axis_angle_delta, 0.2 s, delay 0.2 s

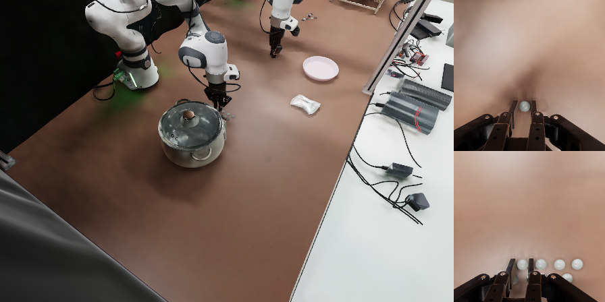R 418 -489 16, 0 0 -100, 100 -4 0, 22. L 466 2 16, 0 1 -100, 71 -71 -1, 23. Camera 857 -1143 855, -28 47 -84, 85 52 0

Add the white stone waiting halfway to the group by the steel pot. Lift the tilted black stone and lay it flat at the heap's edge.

right position: 0.2 1.5 4.0; rotation: 0.27 -0.64 -0.72 0.1; gripper: 3.0
left position: 0.2 1.4 4.1; rotation: -0.95 -0.18 0.23 0.7; gripper: 2.8
